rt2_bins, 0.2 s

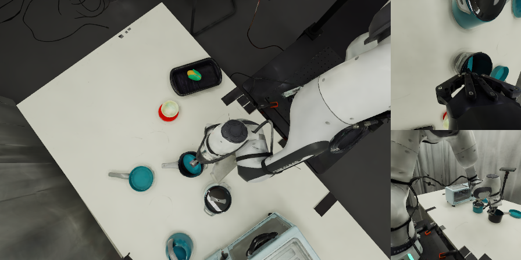R 612 -133 81, 35 2 -93, 94 -2 35, 1. Camera 608 -155 869, -9 -11 -99, -78 62 0

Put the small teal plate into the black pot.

0 128 128 127 128 128 128 254
